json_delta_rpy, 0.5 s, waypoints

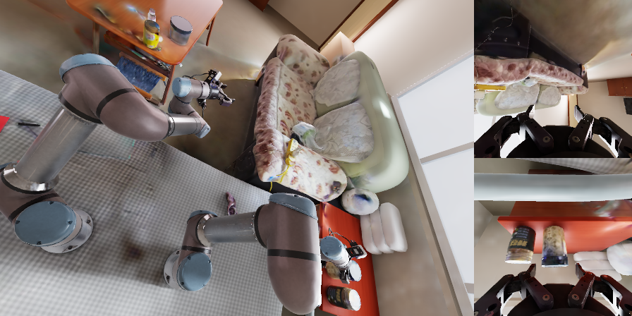R 203 -895 143, 1 -88 -47, 100 1 1, 87. L 803 -74 139, 71 -67 -22, 68 73 0, 88. Camera -6 -12 801, 55 -25 -79, 26 -85 45

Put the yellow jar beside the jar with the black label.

{"right": {"position": {"x": 0.0, "y": -0.2, "z": 0.4}, "rotation": {"roll": 0.0, "pitch": 0.1, "yaw": 0.0}}, "left": {"position": {"x": 107.8, "y": 215.7, "z": -42.0}, "rotation": {"roll": 0.1, "pitch": 0.1, "yaw": 25.2}}}
